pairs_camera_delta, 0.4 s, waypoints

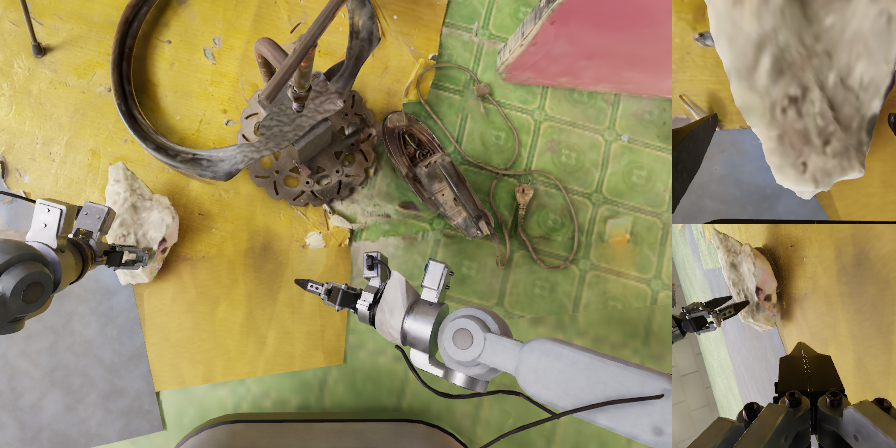R -60 96 751, -83 -20 52, 47 25 85, 0. L -381 32 821, 2 -11 99, 97 26 1, 101. Camera 909, 3 -10 -99

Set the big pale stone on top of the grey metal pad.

R: position x=+0 y=+0 z=+0 rotation rx=+0.0 ry=+0.0 rz=-0.1 | L: position x=+2 y=+6 z=-76 rotation rx=+0.1 ry=+0.3 rz=+0.2
